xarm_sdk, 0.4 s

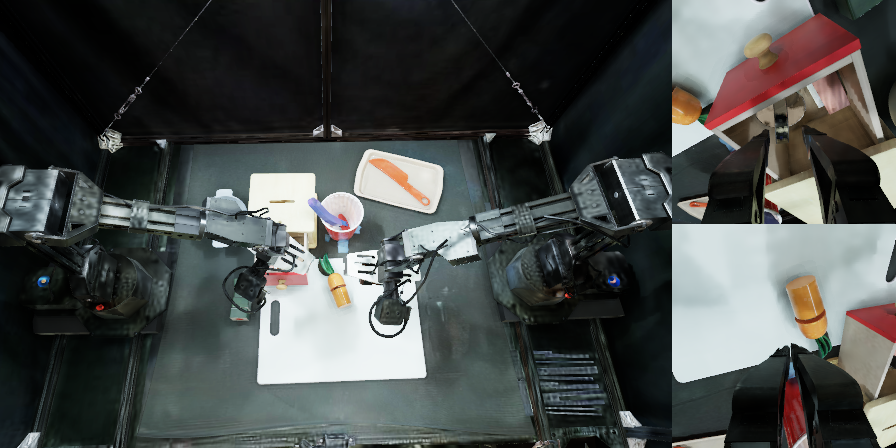R -7 -69 101, 0 30 -96, 2 96 30, 0. L 59 93 93, 16 -7 -99, 50 87 2, 28. Camera -239 9 919, 40 -3 -91, -3 -100 1
right.set_servo_cartesian([-7.2, -69.2, 101.2, 162.8, -0.6, 178.9])
right.set_gripper_position(0)
left.set_servo_cartesian([59.1, 93.0, 92.8, 178.8, 9.8, 150.1])
left.set_gripper_position(342)

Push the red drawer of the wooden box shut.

right.set_servo_cartesian([-18.2, -31.9, 102.8, 163.9, 2.4, 178.3])
left.set_servo_cartesian([59.3, 92.8, 145.3, 183.0, 10.1, 157.9])
left.set_gripper_position(341)
